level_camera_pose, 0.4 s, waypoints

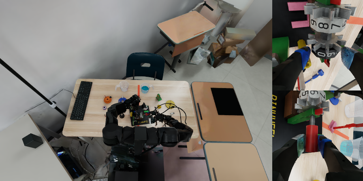R 125 1179 440, -73 53 42, -11 -71 69, 18. L 17 1173 426, 2 95 -31, 15 -31 -94, 49. Camera 1268, 2 87 50, 100 -2 0
R531795360427553542489429569018 L504793357502595469515469406049

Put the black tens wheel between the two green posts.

R529795360426553542488429570000 L504793357502595469515469406048
